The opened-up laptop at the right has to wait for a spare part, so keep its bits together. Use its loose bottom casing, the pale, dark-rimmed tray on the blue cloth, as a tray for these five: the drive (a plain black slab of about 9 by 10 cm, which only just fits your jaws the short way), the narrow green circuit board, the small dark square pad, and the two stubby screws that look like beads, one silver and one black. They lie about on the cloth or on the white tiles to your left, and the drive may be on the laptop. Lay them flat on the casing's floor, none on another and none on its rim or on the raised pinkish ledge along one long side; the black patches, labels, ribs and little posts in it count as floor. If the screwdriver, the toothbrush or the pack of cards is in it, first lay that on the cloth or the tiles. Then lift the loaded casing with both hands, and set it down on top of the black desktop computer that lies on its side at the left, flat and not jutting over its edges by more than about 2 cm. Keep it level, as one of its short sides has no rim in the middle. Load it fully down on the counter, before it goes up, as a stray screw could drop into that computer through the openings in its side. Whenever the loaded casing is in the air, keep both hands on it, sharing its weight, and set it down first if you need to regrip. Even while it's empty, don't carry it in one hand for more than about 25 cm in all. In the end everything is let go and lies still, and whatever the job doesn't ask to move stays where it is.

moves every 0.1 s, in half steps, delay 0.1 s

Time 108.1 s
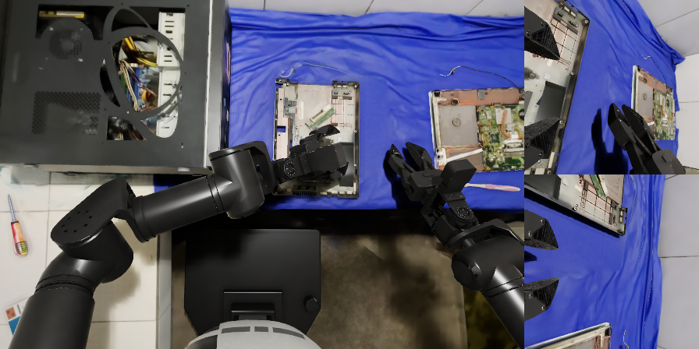C585 R600698287491561578599500511036e622610165 L561691285576555534532514406074e437628230

L494490534505458482500e505522478
L480492535503454484500e505520478
L468498534501452486500e507520478
L455504530497452486500e507520476
L443512525495450488500e505520476
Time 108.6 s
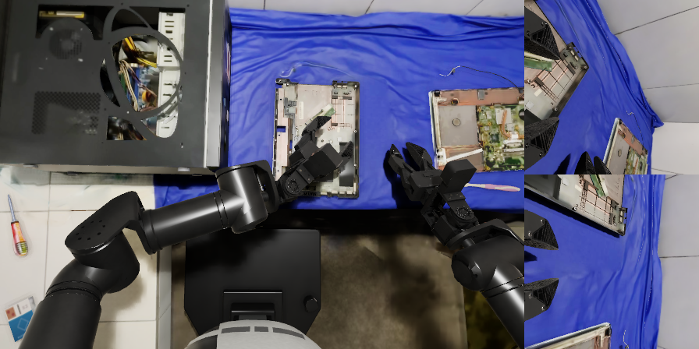C585 R600698287491561578599500511036e622610165 L557687296563542566569510428074e439633225

L433518519494450492500e505518476
L428524508494452494500e505518478
L426528502492452494500e505516478
L425534492490456496500e505514480
L429534485490460498500e503512482
